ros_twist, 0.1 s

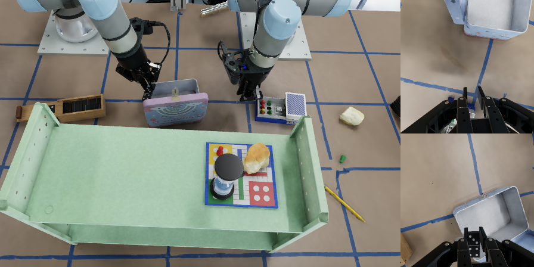R 331 -77 106, -2 25 -97, 21 95 24, 23. L 348 205 87, -6 -11 -99, -96 -28 9, 23. Camera 889 38 807, -49 5 -87, 1 100 5

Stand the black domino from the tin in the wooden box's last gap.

right_twist: {linear: {x: -0.042, y: -0.279, z: -0.025}, angular: {x: 0.76, y: -0.02, z: 0.34}}
right_gripper: {position: 0.000}
left_twist: {linear: {x: -0.027, y: -0.282, z: 0.030}, angular: {x: -0.19, y: 0.18, z: 0.80}}
left_gripper: {position: 0.022}
